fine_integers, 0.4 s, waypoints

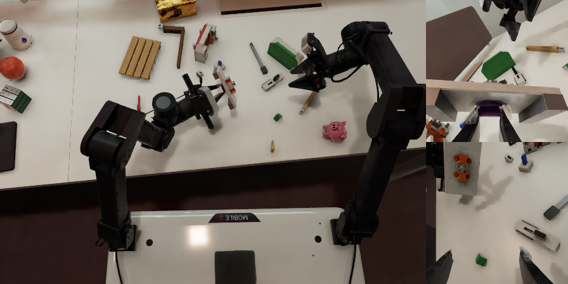R 424 -188 119, -2 83 -55, 86 -26 -43, 64. L 401 27 101, 52 -85 -5, -73 -41 -54, 21. Camera -36 55 902, 33 0 -95, -3 -100 -1
42434,-18798,11911,-19109,-11142,-5685,6432,40109,2653,10104,14545,-14888,19239,2112

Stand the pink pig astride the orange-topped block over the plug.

35598,-31545,10047,-19537,-14569,-7365,6420,40106,2651,10104,14547,-14888,19238,0
